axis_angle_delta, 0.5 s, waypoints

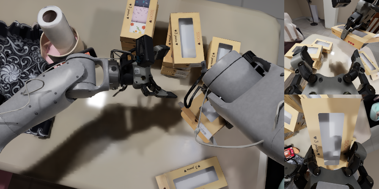R 408 -153 231, 12 -15 -98, -60 -80 5, 109. L 464 -20 241, 30 -94 -13, -95 -31 7, 120. Camera 227 14 884, 24 5 -97, 22 -98 0

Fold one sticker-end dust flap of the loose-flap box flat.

right position: 0.0 0.0 0.0; rotation: -0.85 0.25 0.46 0.1; gripper: 10.5
left position: 0.7 -1.1 -0.3; rotation: 0.74 0.30 -0.60 0.3; gripper: 12.0
